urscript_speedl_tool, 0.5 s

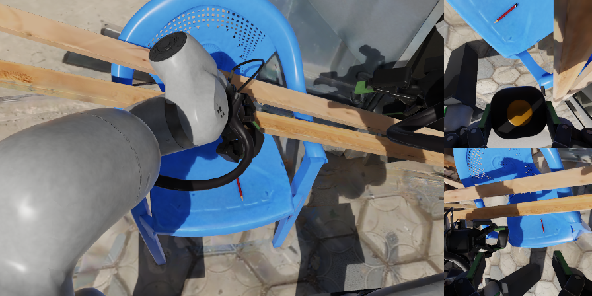R 305 572 415, -56 73 38, 79 62 -3, 91. L 95 744 410, 47 88 0, 31 -16 94, 70. Camera 1024, 4 88 47, 100 -5 0

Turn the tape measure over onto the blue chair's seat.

speedl(in_tool([-0.008, -0.055, 0.053, 0.56, -0.11, 0.43]), a=5) # right
rq_move(0) # right
speedl(in_tool([-0.072, 0.062, -0.081, -0.10, -0.54, -0.47]), a=5) # left
rq_move(172) # left
